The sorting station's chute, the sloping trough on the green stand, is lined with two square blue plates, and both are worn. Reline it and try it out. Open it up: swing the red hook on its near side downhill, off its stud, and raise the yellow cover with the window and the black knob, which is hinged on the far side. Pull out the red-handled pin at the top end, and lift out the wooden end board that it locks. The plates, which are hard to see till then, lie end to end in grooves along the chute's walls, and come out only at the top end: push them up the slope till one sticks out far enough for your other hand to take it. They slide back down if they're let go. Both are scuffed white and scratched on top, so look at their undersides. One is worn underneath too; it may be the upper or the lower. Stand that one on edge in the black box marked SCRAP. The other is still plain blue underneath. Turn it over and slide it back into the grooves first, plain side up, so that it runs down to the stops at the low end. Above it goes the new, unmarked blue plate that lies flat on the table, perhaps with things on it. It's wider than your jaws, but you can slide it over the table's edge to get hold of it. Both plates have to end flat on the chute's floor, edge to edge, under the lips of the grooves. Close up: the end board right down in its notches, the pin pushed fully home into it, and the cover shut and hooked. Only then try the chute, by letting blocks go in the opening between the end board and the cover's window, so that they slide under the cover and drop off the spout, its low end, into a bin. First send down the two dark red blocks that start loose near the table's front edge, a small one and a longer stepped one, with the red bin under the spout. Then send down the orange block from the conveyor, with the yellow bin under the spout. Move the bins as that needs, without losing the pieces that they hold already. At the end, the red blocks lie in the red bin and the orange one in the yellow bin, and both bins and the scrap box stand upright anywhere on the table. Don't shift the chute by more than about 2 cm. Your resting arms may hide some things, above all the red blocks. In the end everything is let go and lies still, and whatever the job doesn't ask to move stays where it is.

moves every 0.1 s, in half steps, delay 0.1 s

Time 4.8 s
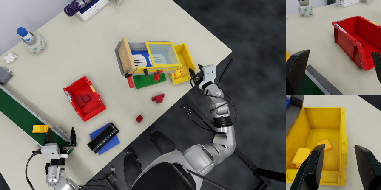C575 R558685334469531590595503532041e576669251 L420678266493517598600503507082e457676191

R513500500
R513500500
R513500500
R513498500
R507498501
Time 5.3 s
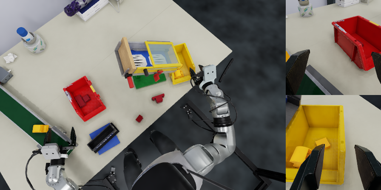C575 R559685334470532590595502531041e576669251 L420678266493517598600503507082e457676191

R504498501
hold
hold
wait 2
R498516512500500500489
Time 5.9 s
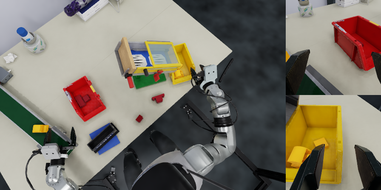C575 R559685334470532590595501531041e575669251 L420678266493517598600503507082e457676191

R497532523500500500489
R492542529500500500494
R491546526
R493532515
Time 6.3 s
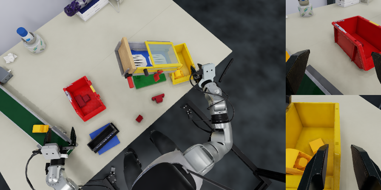C575 R559690339472532590596501529031e574670254 L420678266493517598600503507082e457676191

R495518503
R493506499500498500469
R493504499502498501469
R493504499502498501484
